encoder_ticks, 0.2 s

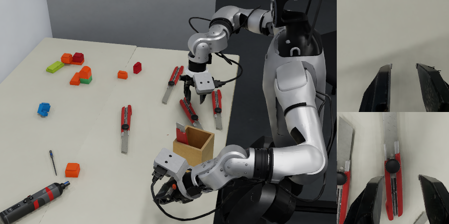R joints -81 -45 74 -25 3 59 75, 242 -50 86, 1 9 -100, 89 45 5, 32. L joints 14 66 23 -9 -51 42 -26, 259 321 75, 71 -18 -68, -24 -97 1, 23. Camera 87 1010 819, 17 -79 -59, -98 -21 0
1124,1534,2886,1761,2083,2725,2900,32,2206,2797,2311,1948,1469,2522,1747,23

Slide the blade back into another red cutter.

1056,1597,2987,1773,2069,2804,2910,31,2206,2797,2311,1948,1469,2522,1747,24
